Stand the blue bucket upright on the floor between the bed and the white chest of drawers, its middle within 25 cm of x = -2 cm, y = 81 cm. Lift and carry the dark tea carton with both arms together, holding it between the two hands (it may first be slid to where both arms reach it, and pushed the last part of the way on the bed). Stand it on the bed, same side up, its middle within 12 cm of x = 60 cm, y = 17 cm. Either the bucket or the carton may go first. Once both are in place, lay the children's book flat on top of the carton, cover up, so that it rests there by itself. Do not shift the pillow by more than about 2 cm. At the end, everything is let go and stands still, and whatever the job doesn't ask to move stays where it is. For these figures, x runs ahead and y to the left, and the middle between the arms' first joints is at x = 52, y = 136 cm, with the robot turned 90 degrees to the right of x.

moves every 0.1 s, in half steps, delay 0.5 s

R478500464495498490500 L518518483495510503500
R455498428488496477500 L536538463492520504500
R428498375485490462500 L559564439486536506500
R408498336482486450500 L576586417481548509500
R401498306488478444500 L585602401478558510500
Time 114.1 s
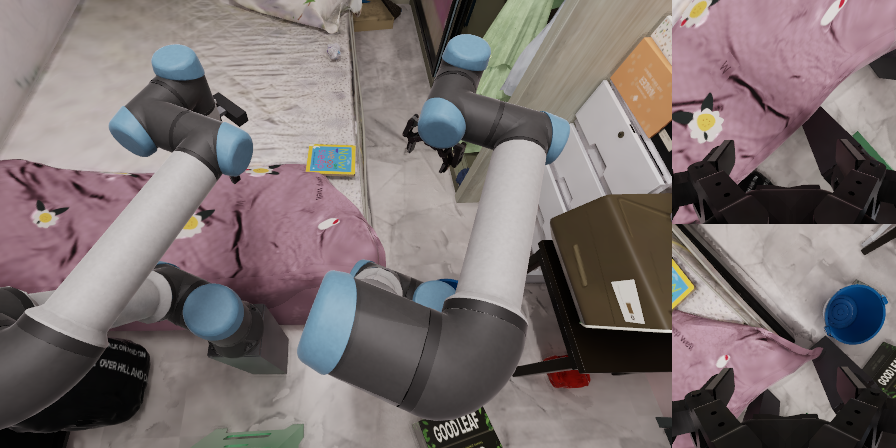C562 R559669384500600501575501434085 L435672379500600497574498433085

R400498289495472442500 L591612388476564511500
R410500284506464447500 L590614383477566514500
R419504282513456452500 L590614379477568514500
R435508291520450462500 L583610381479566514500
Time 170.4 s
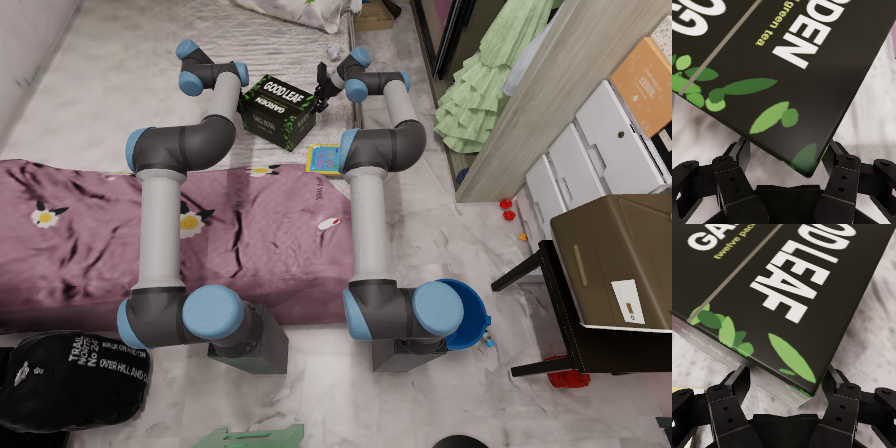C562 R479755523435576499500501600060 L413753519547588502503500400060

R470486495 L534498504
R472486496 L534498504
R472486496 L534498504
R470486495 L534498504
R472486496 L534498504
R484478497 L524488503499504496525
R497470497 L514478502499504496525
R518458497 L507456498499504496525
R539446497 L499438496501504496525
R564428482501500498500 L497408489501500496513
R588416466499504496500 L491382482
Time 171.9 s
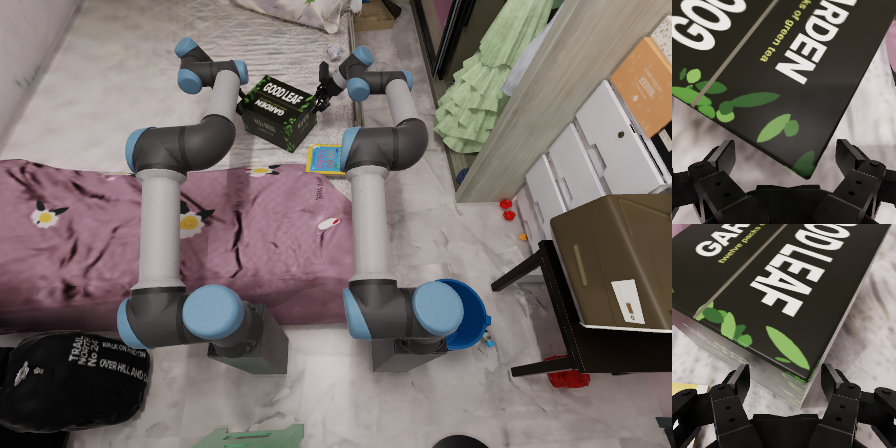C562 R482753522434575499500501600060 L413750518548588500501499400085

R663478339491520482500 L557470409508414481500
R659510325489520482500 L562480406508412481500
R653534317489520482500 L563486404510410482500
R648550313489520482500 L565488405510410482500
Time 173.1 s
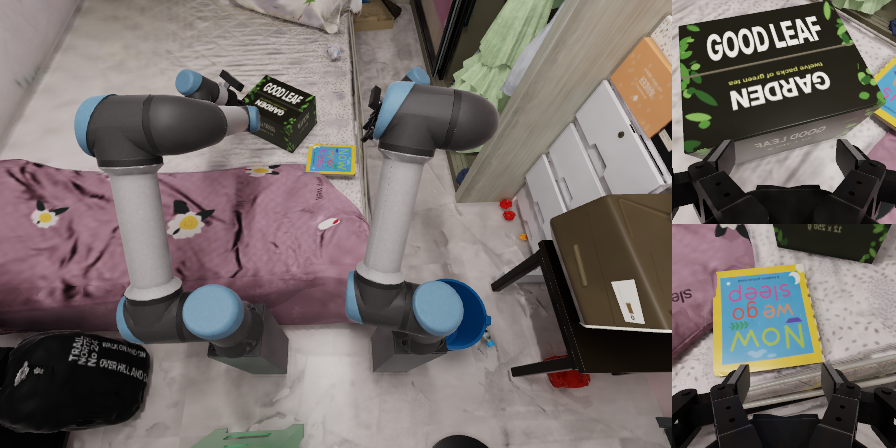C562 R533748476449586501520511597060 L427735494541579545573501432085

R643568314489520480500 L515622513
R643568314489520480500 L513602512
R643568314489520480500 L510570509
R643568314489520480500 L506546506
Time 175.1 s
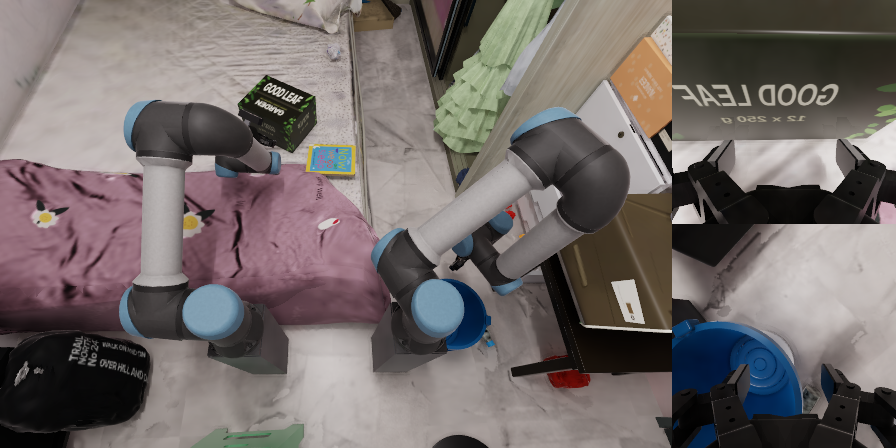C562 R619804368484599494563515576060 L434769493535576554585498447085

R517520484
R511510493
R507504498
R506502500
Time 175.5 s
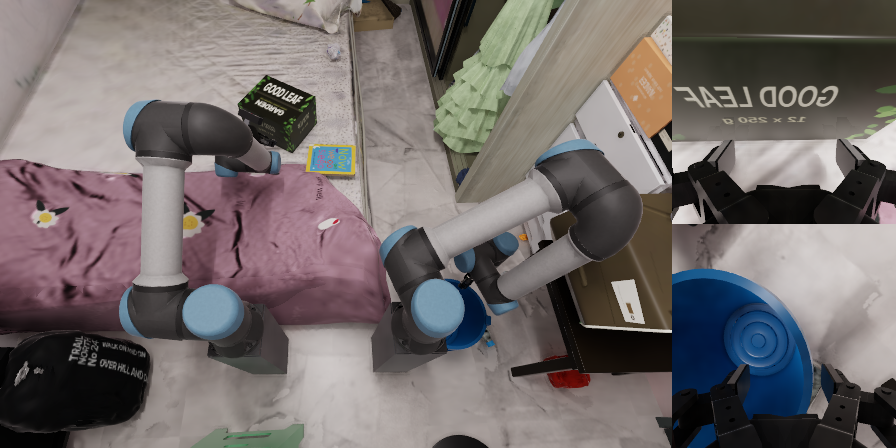C562 R629818356488599491567515573060 L434768493535576554585498447085

R504500501
hold
hold
hold
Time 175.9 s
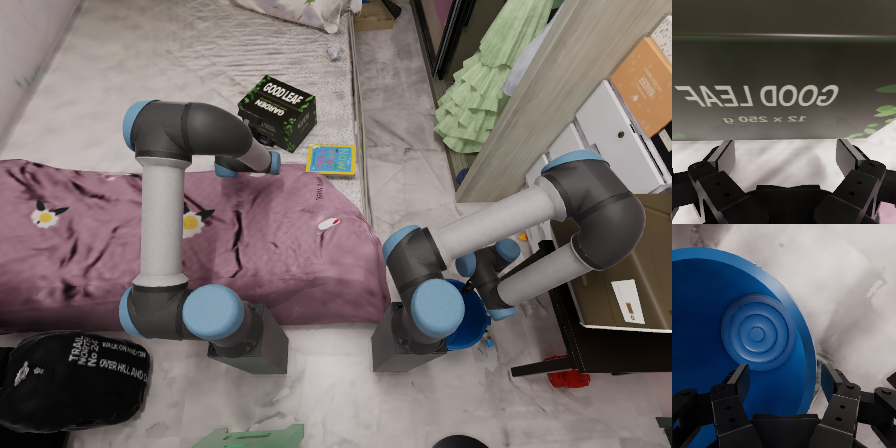C562 R631821353489599491568514572060 L434768493535576554585498447085

hold
R516510503499500497500 L493502515501498503500
R532520504 L487506529501496503500
R541534504497502497500 L491506535
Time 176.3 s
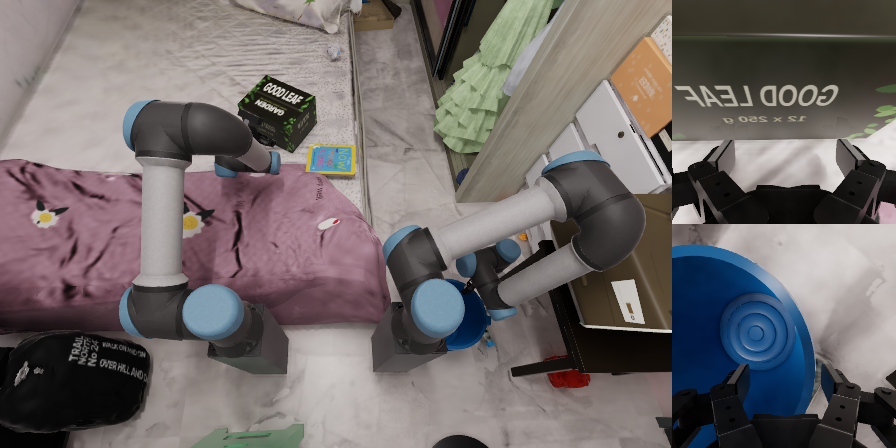C562 R632821353489599491568514572060 L434768493535576554585498447085

R542546505 L497508537
R532550504 L509508538499496502500
R523552501 L519508539499494502500
R513546500 L530508545499492502500
R504542499 L537508551499492502500
R503536499 L548506563500490500500
R501532498 L555504573500488500500
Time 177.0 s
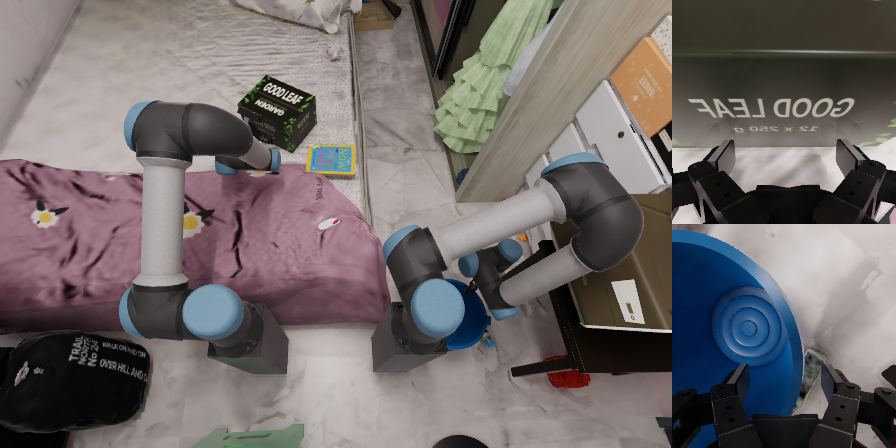C562 R636824353490599490569514571060 L433768496534576555586500448085

R501524498 L561502581500486500500
R498516499 L565502589500486500500
R498510499 L566500591500486500500
R498506499 L565500595500486500500
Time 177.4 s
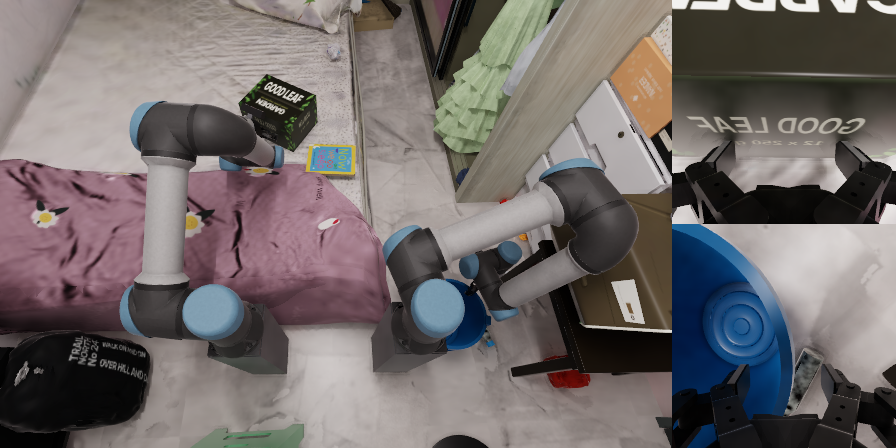C562 R638830353491599490569514571060 L436768501531576556587500451085

L565500595500486500500
L562500597500486500500
L562500599500486500500
L560500598501486498500
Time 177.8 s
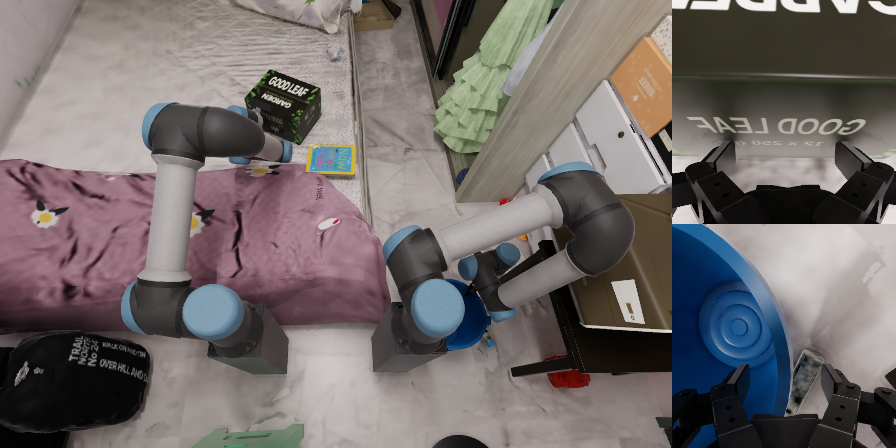C562 R638833353490599490569514571060 L441769510528577558590500456085

L559502600503484499500
L557502599503484499500
L557502599502484501500
L555500601500486500500
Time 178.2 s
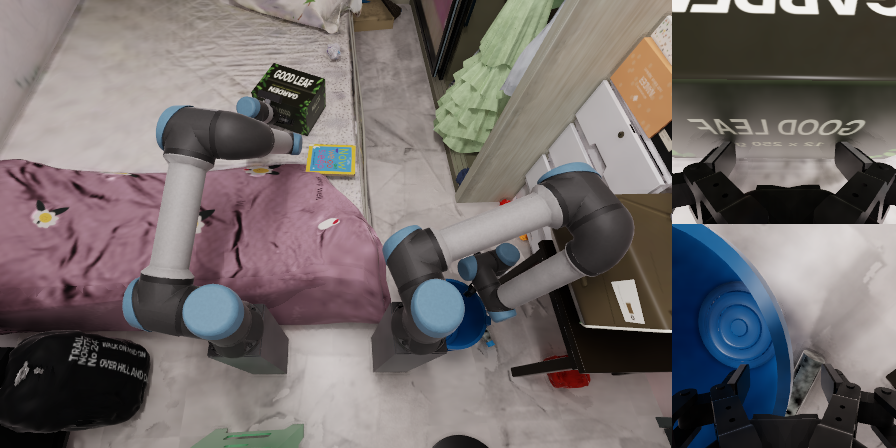C562 R638834353490599490569514571060 L448769521524577559592500462085

L552500598500486500500
L548500594500486500500
L545500585500488500500
L539500577500488500500
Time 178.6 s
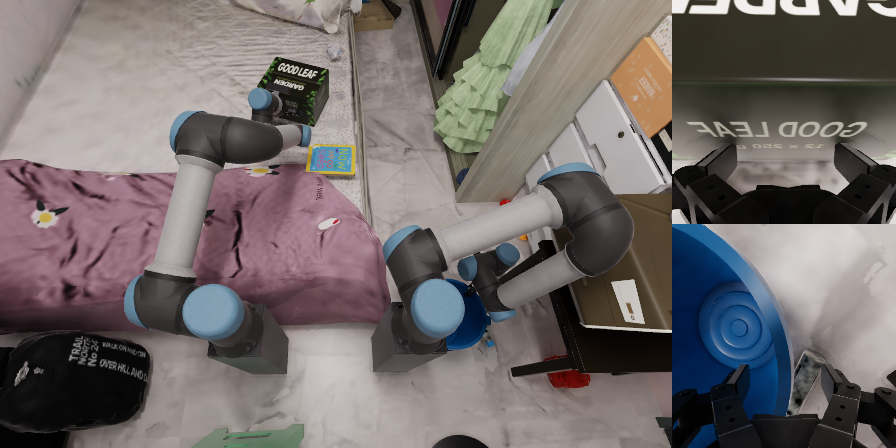C562 R638834353490599490569514571060 L454769533521577561595500468085

L529500555502492501500
L522500536
L514502521
L509502511
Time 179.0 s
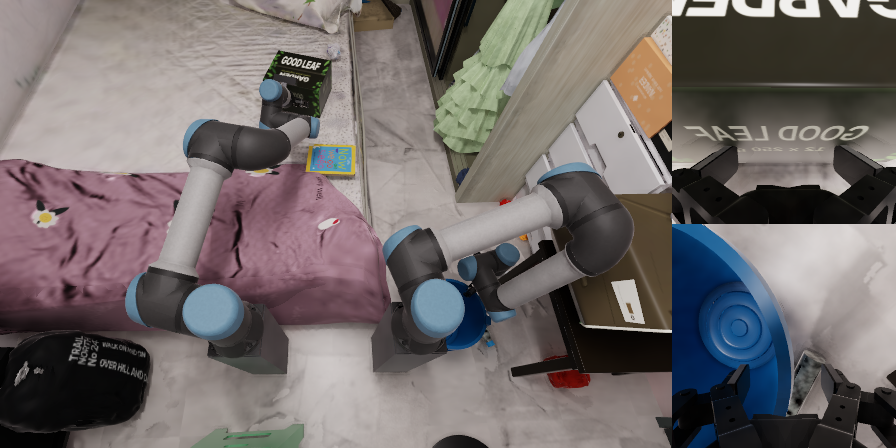C562 R638834353490599490569514571060 L460769545517577562596500474085

L508502507
L507502504
L506502502
L506500502
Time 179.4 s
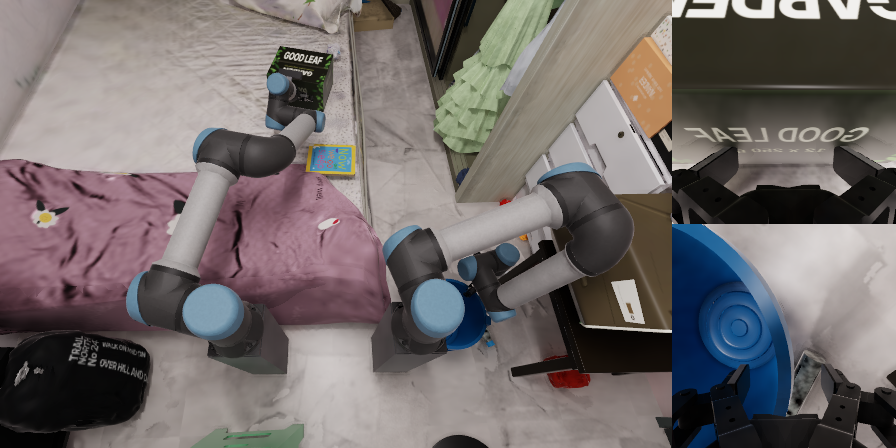C562 R638834353490599490569514571060 L463768552514577562597500477085

L506500502
R500498500500500500460 L499488468500502500475
R500498500500500500460 L494474438500502500475
R500498500500500500460 L491460388496518505475
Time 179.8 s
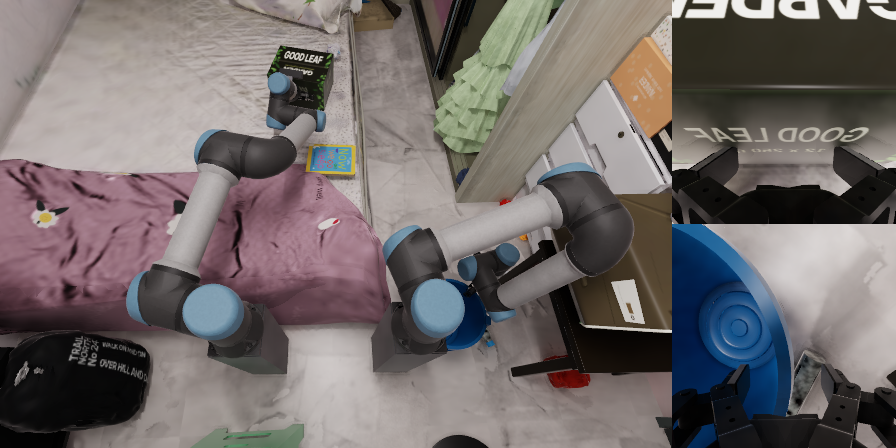C562 R638834353490599490569514571060 L463769553514577563598500478085

L488448350493534510490
R502498501500500500460 L492450328486556517487
R502500501500500500469 L498454317483574522500
R500500500500500500480 L502460318480588525500
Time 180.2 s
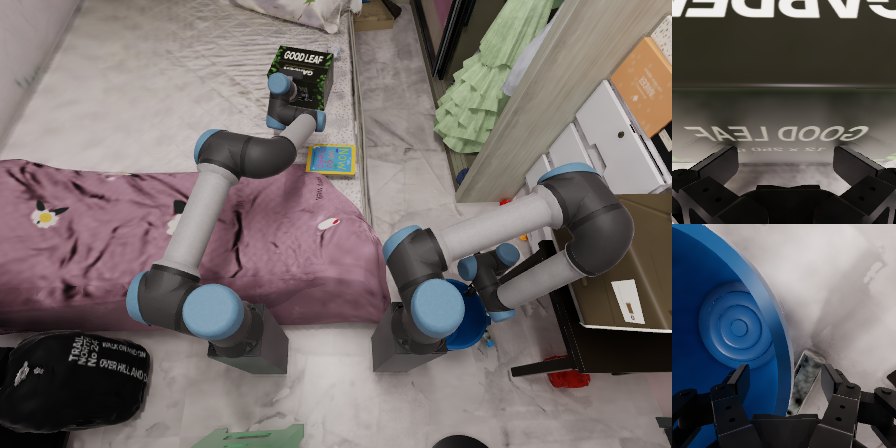C562 R638834353490599490569514571060 L463769552514577563598500478085

R500500500500500500480 L507466322479596529500
R500500500500500500484 L507470326479600529500
R500500500500500500484 L509472329478600531500
R500500500500500500484 L508474331476602530500
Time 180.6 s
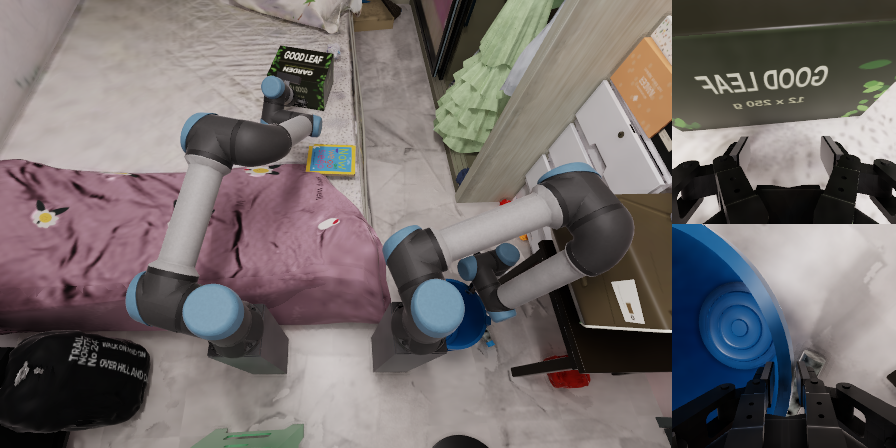C562 R638834353490599490569514571020 L462764537519579558594503466060

L508474331476602530500
L508474331476602530500
L510474331476602530500
L508476344477594528500
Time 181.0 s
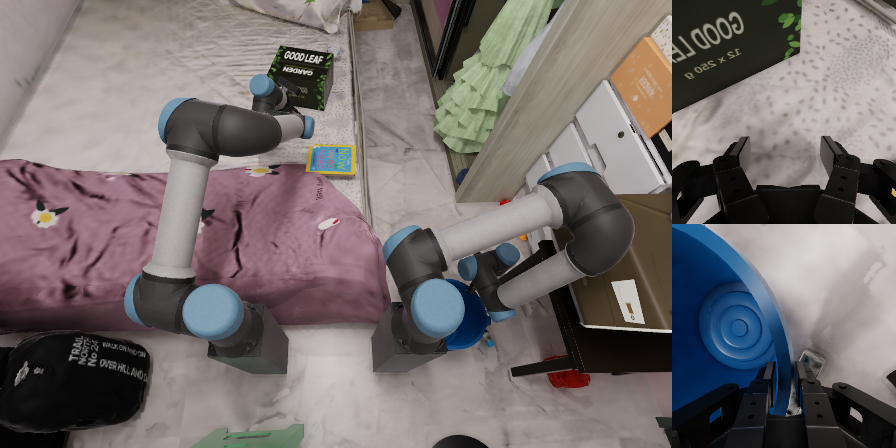C562 R638833353490599490569514571016 L463760515528587541573509433060

L509478356480588525500
L507484395484564518500
L505488430490542512500
L504494461494524506500
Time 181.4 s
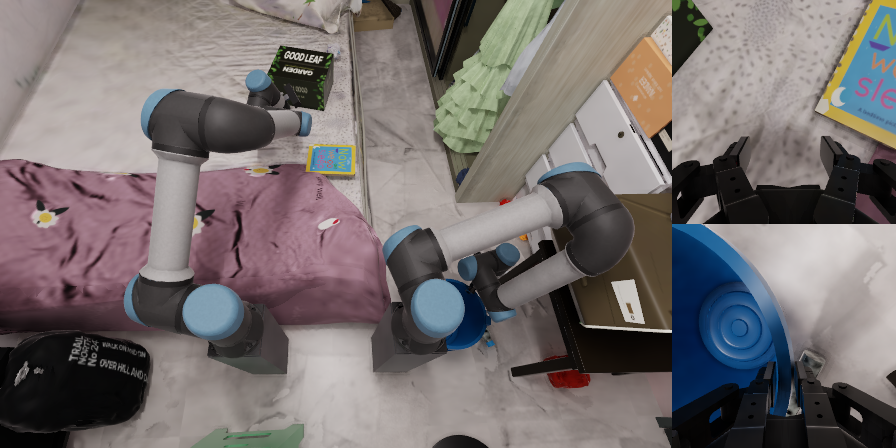C562 R638833353490599490569514571016 L463757495529594520538508408060

L502496480497512503500
L501498490499506502500
L502498494
hold
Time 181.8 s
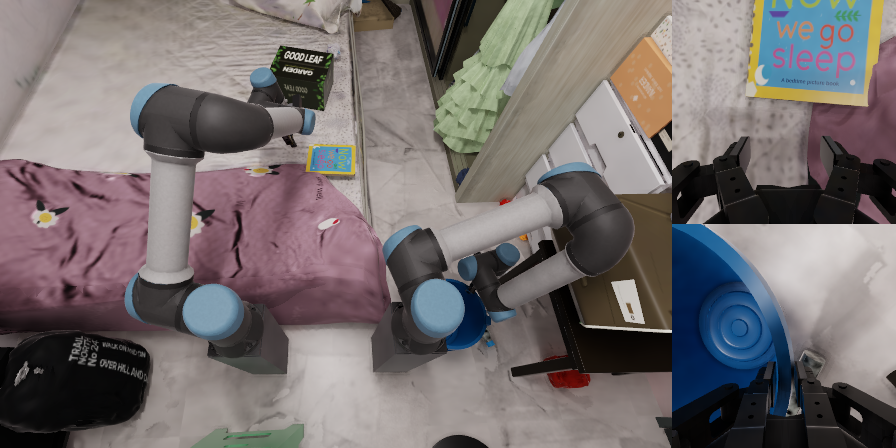C562 R638833353490599490569514571016 L464754478523597502502502400060

hold
hold
hold
R500484500
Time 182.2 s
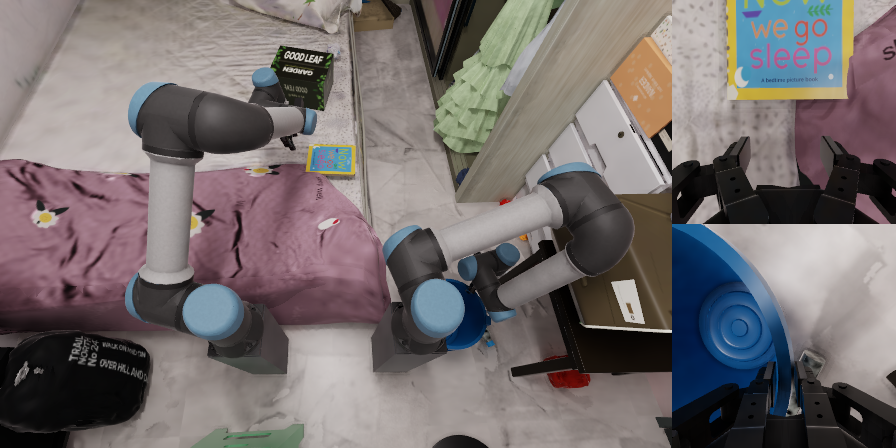C562 R638833353490599490569514571016 L464754475521598499495500400060

R501468503
R502448513
R502430526
R503432564
R507438599
R510456637
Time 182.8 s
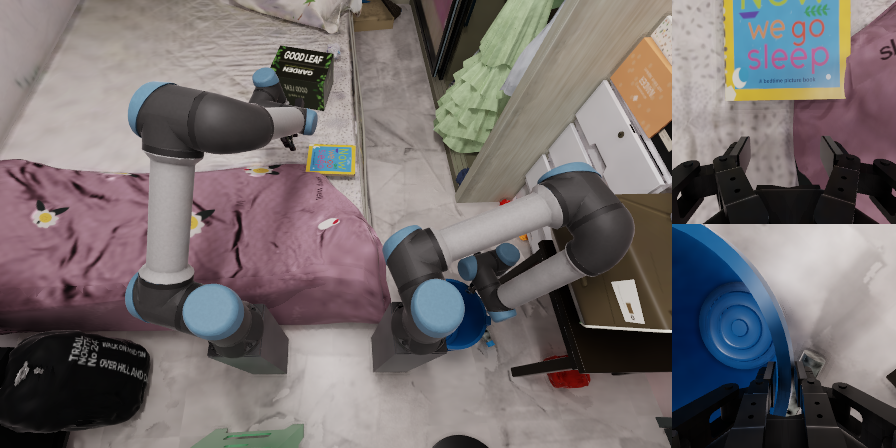C562 R638833353490599490569514571016 L464754474521598499494500400060

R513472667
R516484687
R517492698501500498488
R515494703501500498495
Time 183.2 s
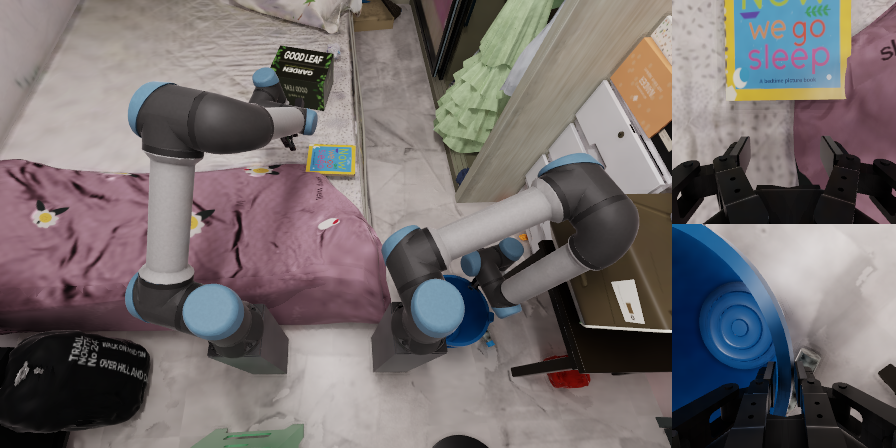C562 R639826356490599490569514571016 L464754474521598499494500400060

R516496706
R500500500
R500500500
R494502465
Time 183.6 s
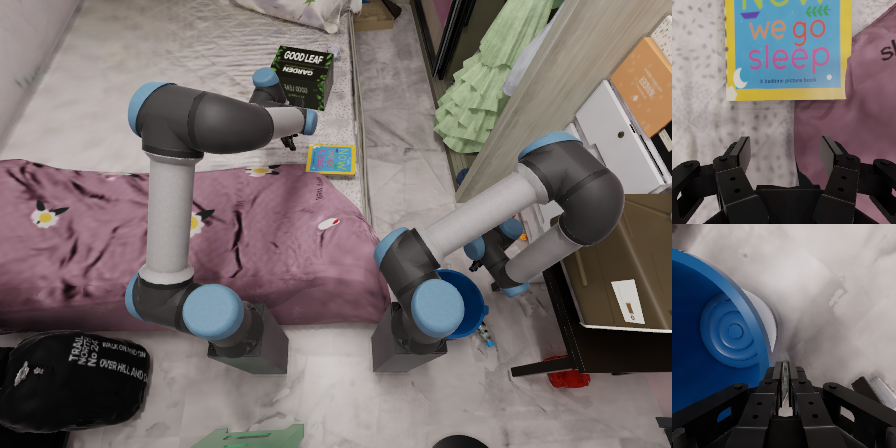C562 R640822374490599490569514571003 L465754475521598499494500400060

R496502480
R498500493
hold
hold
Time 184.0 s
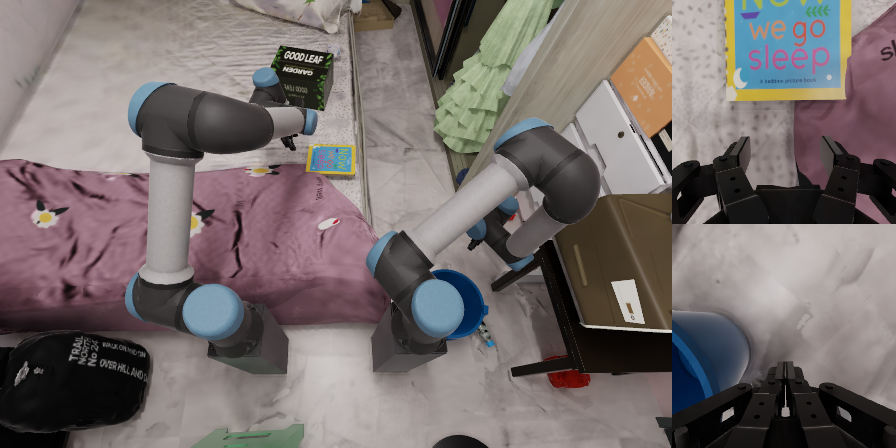C562 R642822393491599490569514571001 L465754475521598499495500400060

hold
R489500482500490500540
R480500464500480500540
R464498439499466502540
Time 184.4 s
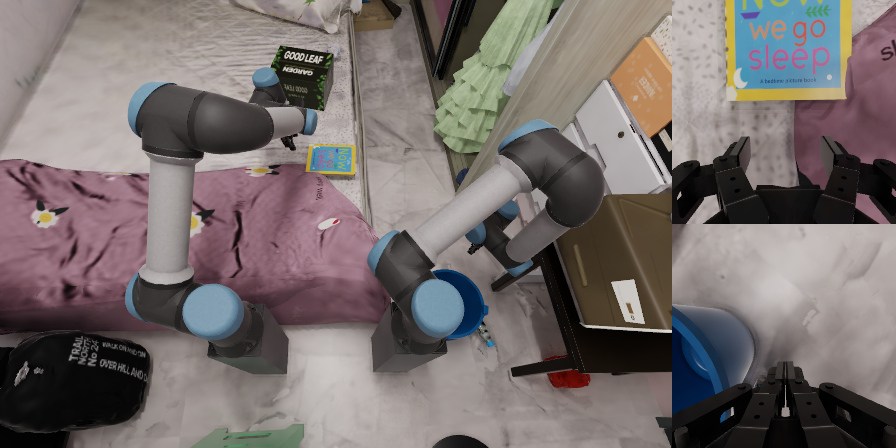C562 R642822389491599490570514571001 L464753475521598499495500400060

R454496419499456502540
R446496404499448502540
R440498396499442502530
R445520408500448500519
R451544420500456500519
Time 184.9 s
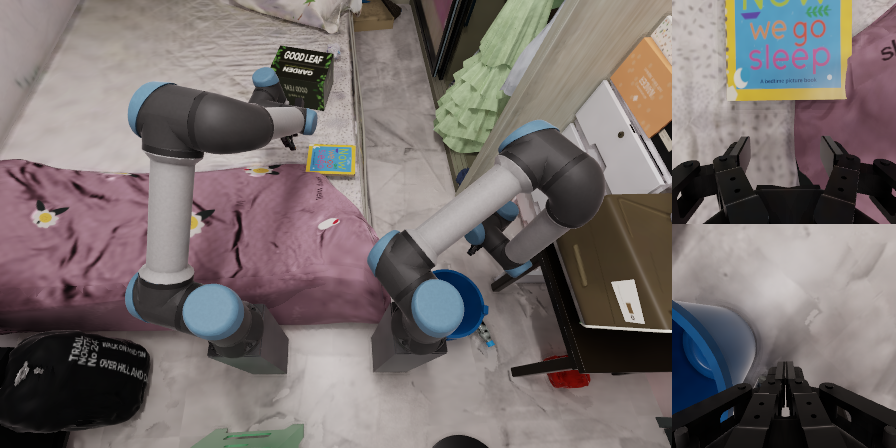C562 R641822388491599490567514573008 L464753475521598499494500400060

R465558445500470500506
R478566464499482502500
R486562479499490502500
R491558489
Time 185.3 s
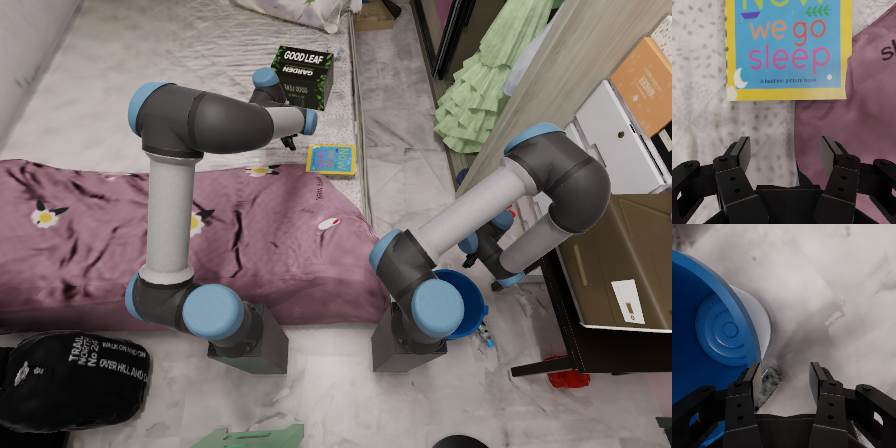C562 R635822377493599488551514585048 L464754475521598499494500400060

R494550494
R497546497
R496534499
R498524499
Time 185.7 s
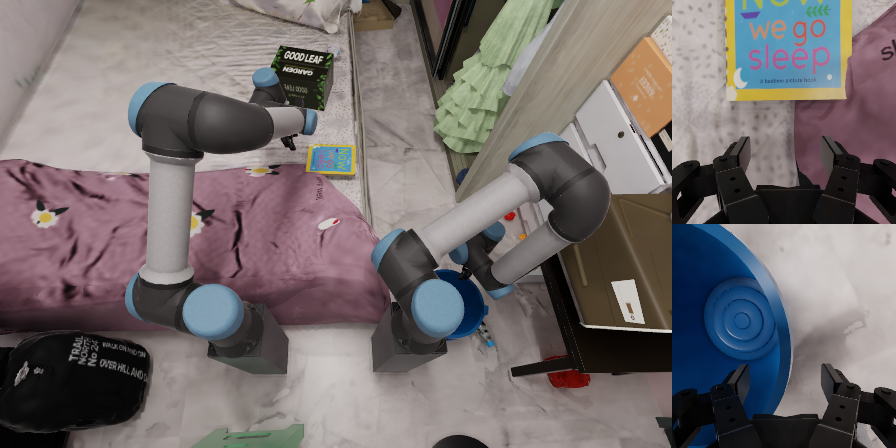C562 R631827369495599487538514592060 L464754475521598499494500400060

R498514499
R498510499
R498506499
R498504499
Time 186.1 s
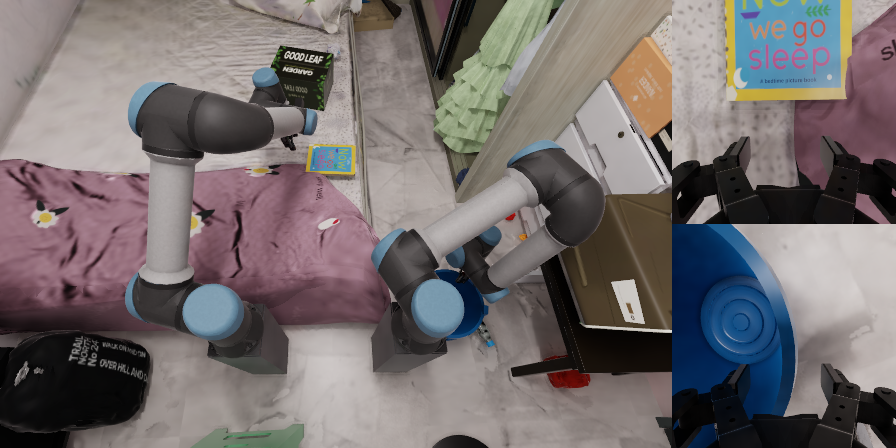C562 R630833369494599487536514592060 L464754475521598499494500400060

hold
hold
hold
hold
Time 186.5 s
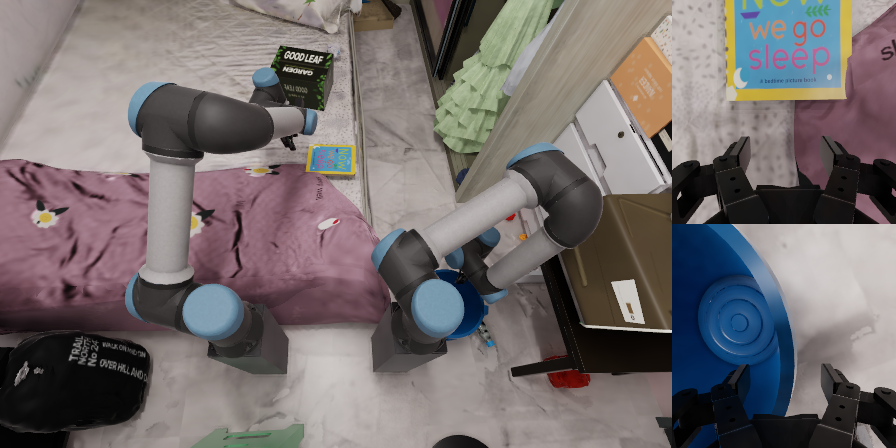C562 R630835369494599487536514592060 L464754475521598499494500400060

hold
R497504501500500500460
R493510502500500500460
R493510502500500500460
R495508503
R497504501500500500460
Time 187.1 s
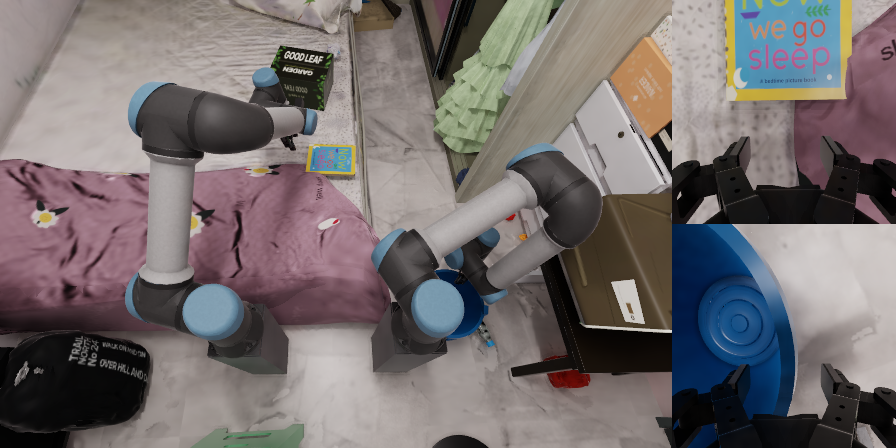C562 R630836368494599487536514592060 L464754475521598499494500400060

R499502502500500500470
R499502502500500500481
R499500502500500500481
R500500500500500500485
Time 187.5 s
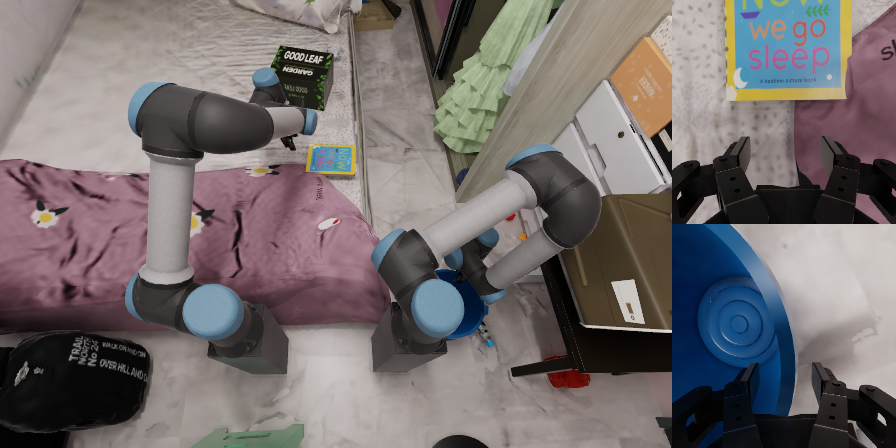C562 R629836369494599487536514592038 L464754475521598499494500400060

R498500499500500500485
R498500499500500500485
hold
hold
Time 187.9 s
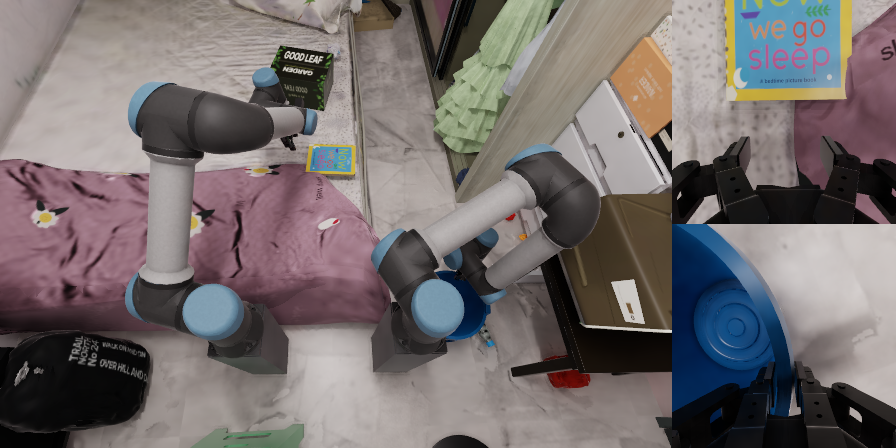C562 R629837369494599487536514592015 L464754475521598499494500400060

hold
R499488502
R499476502
R501458511
R502442520
R506438548
R508440576
R514454611
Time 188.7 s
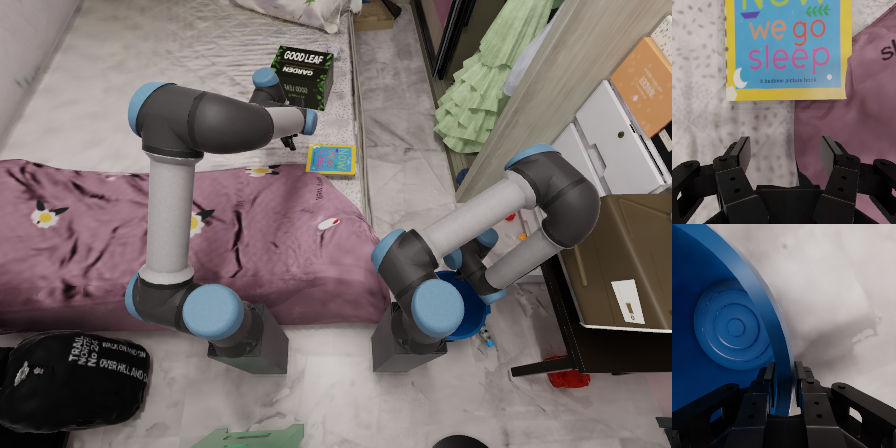C562 R629837369494599487536514592015 L464754475521598499494500400060

R518468639
R519480661
R522486672
R522490680
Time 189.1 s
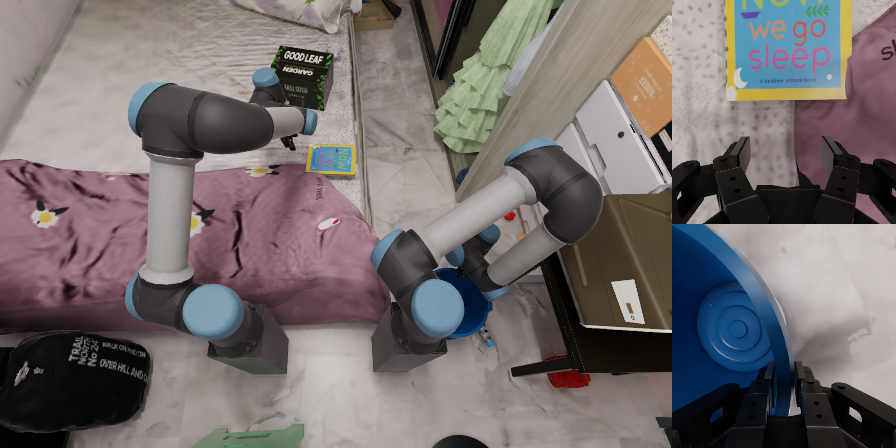C562 R629831371494599487536515592015 L464754475521598499494500400060

R521492682
R521492684
R521492684
R519494682
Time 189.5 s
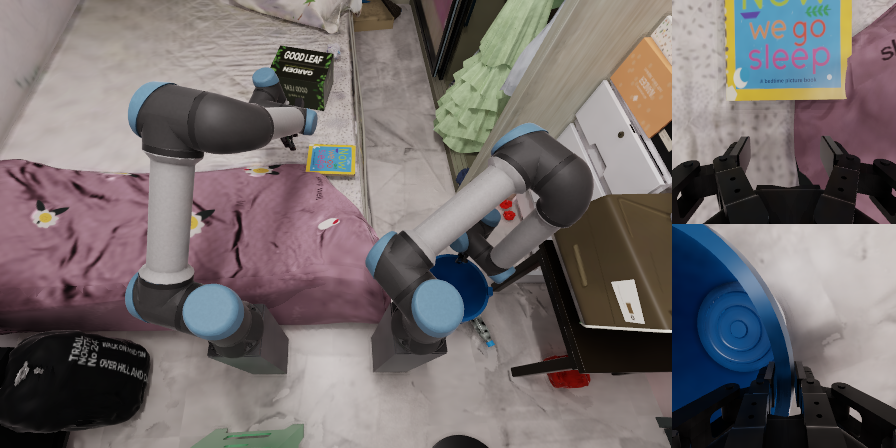C562 R631828386494599486536515592015 L464754475521598499494500400060

R519496682
R519496682
R517498681
R517500675
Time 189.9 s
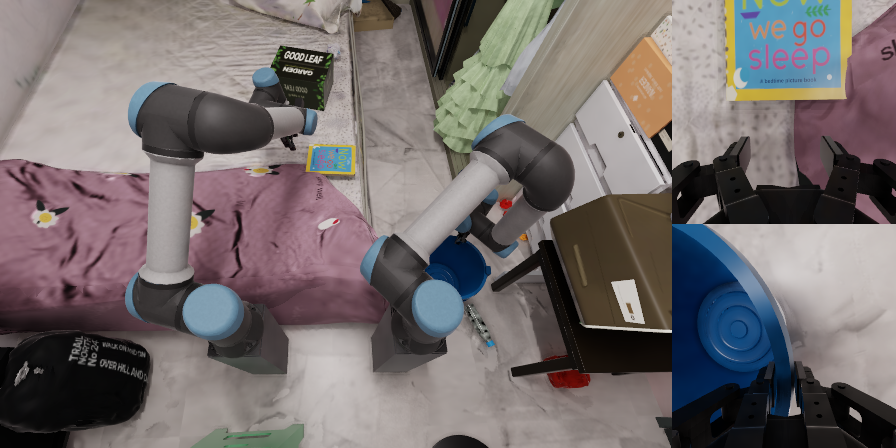C562 R633827407494599487536515592015 L464754475521598499494500400060

R517502670
R514512645
R510524622
R506532588
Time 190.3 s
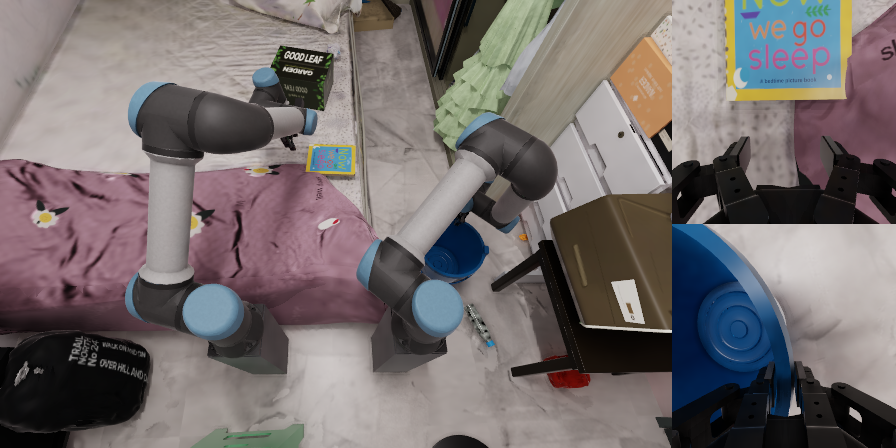C562 R636827429495599487536514592015 L464754475521598499494500400060

R504538562
R502536540
R501534525
R500530515
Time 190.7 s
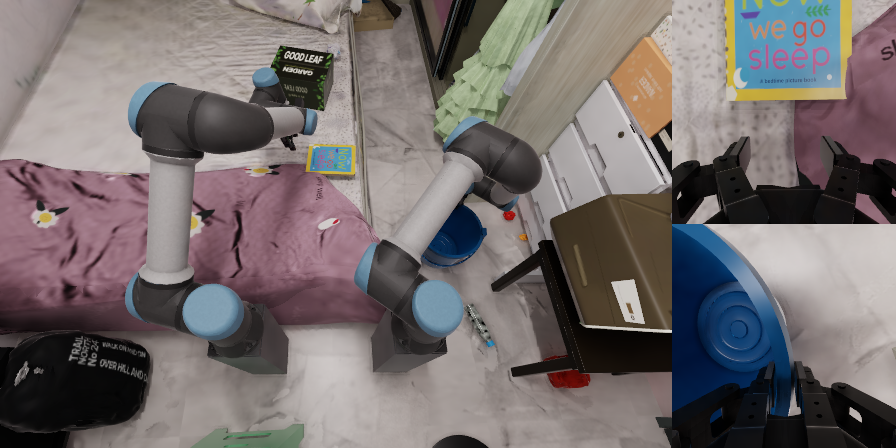C562 R638828449495599487536514592015 L464754475521598499494500400060

R500526508
R501524504
R499522502
R499516502
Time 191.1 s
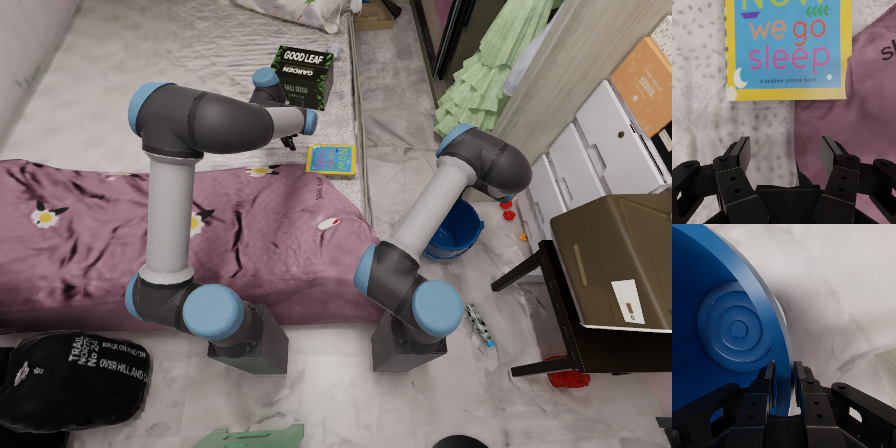C562 R639832458495599487536514592015 L464754475521598499494500400060

R499510502
R499506502
hold
hold
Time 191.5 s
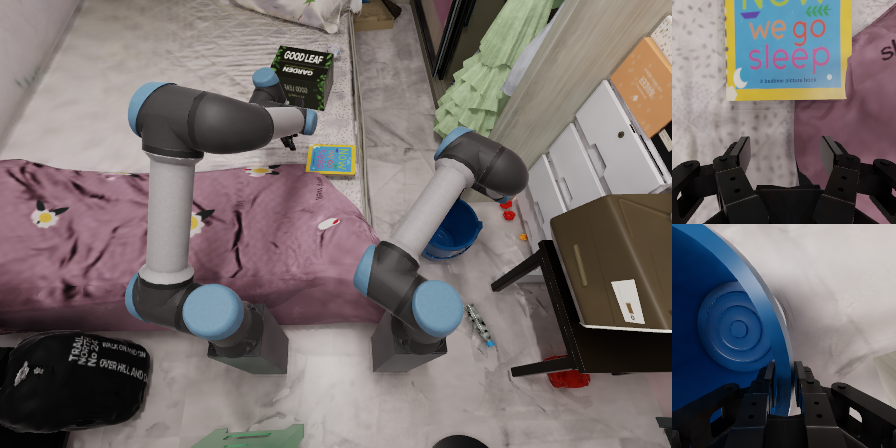C562 R639835459495599487536514592015 L464754475521598499494500400060

hold
R499502497500500500540 L503518503
R499502497500500500540 L507534504
R499502497500500500540 L510554507
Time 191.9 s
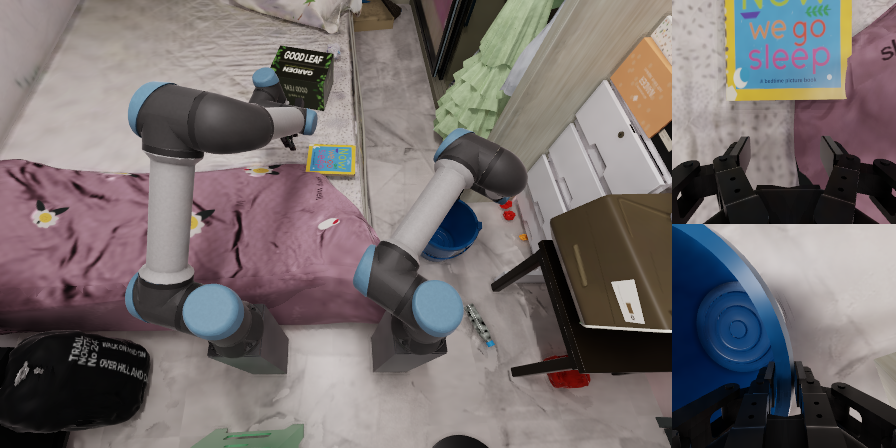C562 R639836459495599487536514592015 L464754475521598499494500400060

R499502497500500500540 L515570511
R499486497500500500530 L517578512
R499470497500500500515 L519582512
R500446500 L517576512500498500500
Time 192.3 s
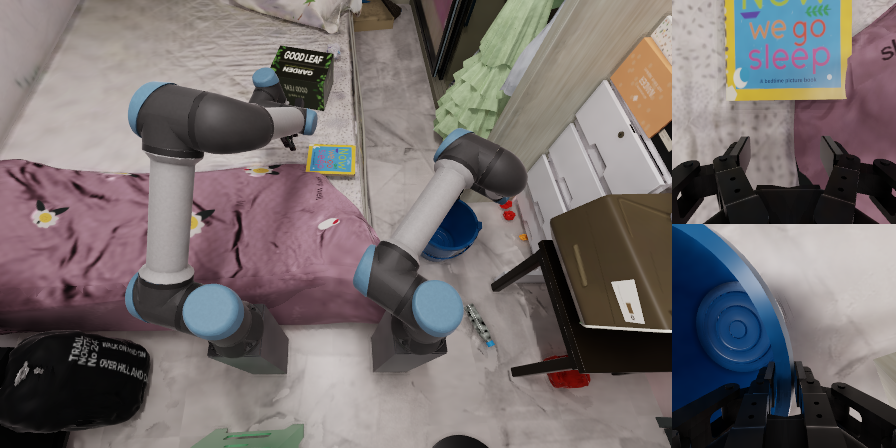C562 R639837460495599487536514592015 L464754475521598499495500400060

R501426503 L517568512
R503402503 L514556510
R503386503 L512548508
R453386509495506524500 L512542508
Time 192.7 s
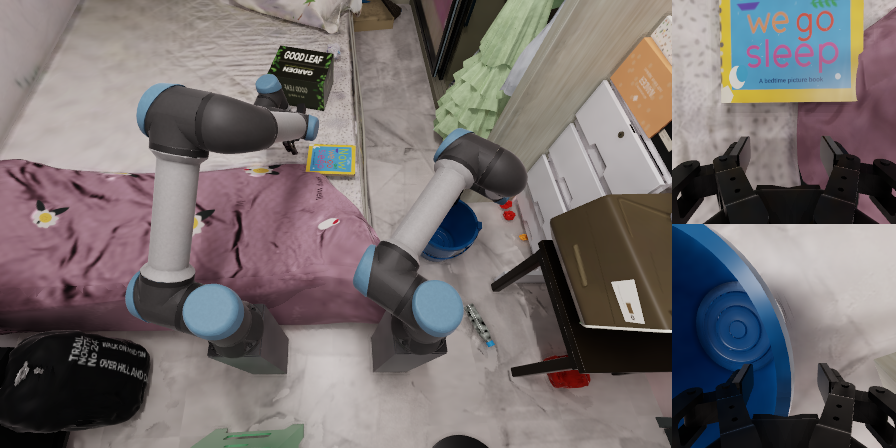C562 R639837459495599487536514592055 L466762475521598499495500400060

R404392514488512545500 L510538507
R354398518481522567500 L508528507
R320400520475528580500 L507518504
R303396521471536587500 L505510504
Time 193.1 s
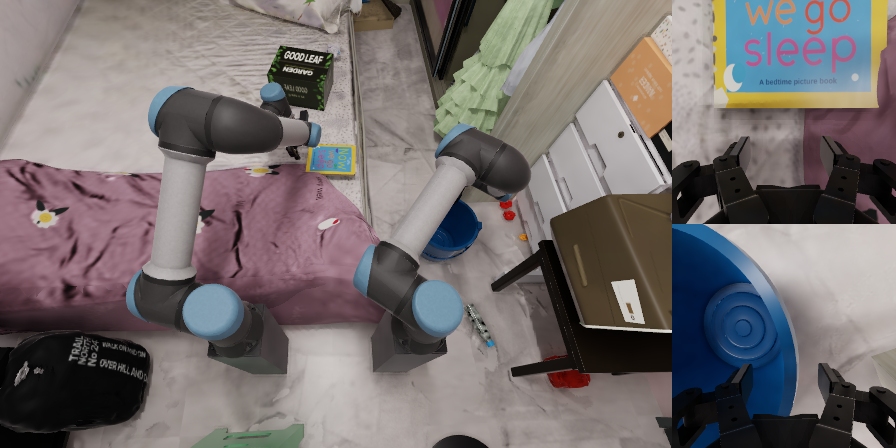C562 R639830459495599487536515592055 L467770476521598499495500400060

R297390521465542592500 L503504503
R297386521459548592500 L503502503
R299382520453552592500 L503502503
R304386519443556589500 L503500503
